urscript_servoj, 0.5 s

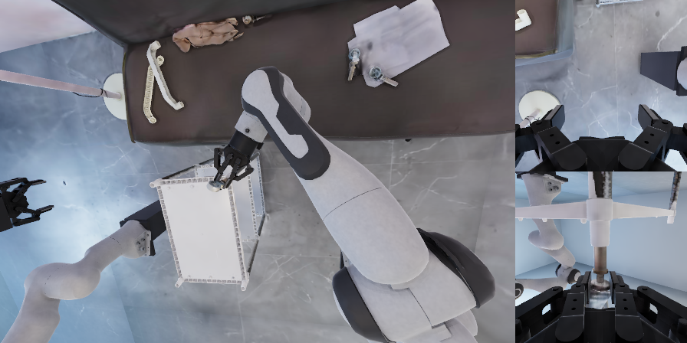R joints 27 47 5 -83 73 68 4, 368 -62 377, -84 54 8, -54 -84 1, 21. L joints -1 -42 0 -153 0 112 46, 330 572 416, 1 0 -100, -100 3 -1, 85. Camera 513 -261 882, -22 17 -96, -5 -98 -17
servoj([0.4646, 0.8206, 0.0824, -1.4479, 1.2725, 1.1936, 0.0709]) # right
rq_move(191) # right
servoj([-0.0125, -0.7272, 0.0013, -2.6731, 0.0022, 1.9551, 0.8037]) # left
rq_move(0) # left

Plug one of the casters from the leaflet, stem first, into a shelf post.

servoj([0.4675, 0.8376, 0.0789, -1.4414, 1.2666, 1.1982, 0.0636]) # right
rq_move(128) # right
